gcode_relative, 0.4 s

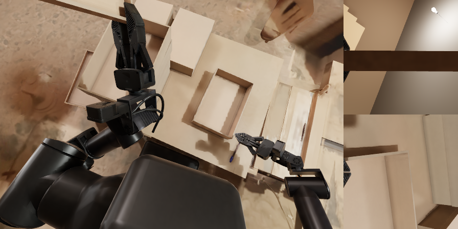R 332 -260 138, 19 82 -54, 97 -22 0, 0. L 369 221 670, 74 37 56, 11 -89 45, 21. Camera 157 29 951, 18 7 -98, 39 -92 0

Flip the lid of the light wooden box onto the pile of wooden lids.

T2 G91 G1 X13.0 Y36.1 Z-30.4 A-9.4 B0.7 C-11.9 S0.0
